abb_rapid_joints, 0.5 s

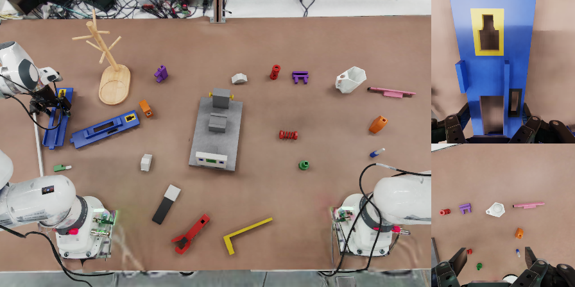R joints -7 1 -1 -81 0 80 6, 540 -595 524, -4 -2 -100, -23 -97 3, 84. L joints 15 23 5 -129 1 139 18, 424 709 20, -25 -3 -97, 3 -100 2, 75. Camera -86 22 1039, 34 0 -94, -1 -100 0
T_ROB_R: MoveAbsJ [-6.9,1.3,-0.6,-80.5,-0.5,80.4,6.4], vmax, fine, tool0;
T_ROB_R: g_MoveTo 84.4;
T_ROB_L: MoveAbsJ [15.5,23.1,5.4,-129.3,1.1,138.9,18.1], vmax, fine, tool0;
T_ROB_L: g_MoveTo 75.4;

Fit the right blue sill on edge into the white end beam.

T_ROB_R: MoveAbsJ [-6.6,-0.1,-0.3,-82.6,-0.3,81.6,6.1], vmax, fine, tool0;
T_ROB_L: MoveAbsJ [13.0,5.4,4.5,-139.6,0.6,129.8,8.2], vmax, fine, tool0;
T_ROB_L: g_MoveTo 35.2;
